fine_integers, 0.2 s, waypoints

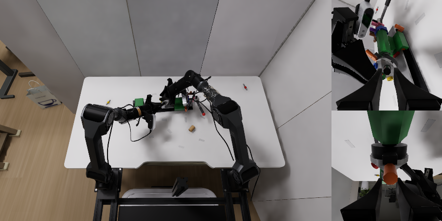R 416 50 119, -6 69 -72, -100 -8 1, 22. L 367 64 107, 49 -78 -39, -52 10 -85, 18. Camera -126 32 1012, 46 0 -89, 0 -100 0
41576,4985,11908,-18561,17226,7546,2195,36654,6361,10720,-11703,22648,-16842,1818

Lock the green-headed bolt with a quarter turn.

40446,1239,14343,-19544,16611,6915,2191,35350,8362,13957,-12403,22372,-16792,2038
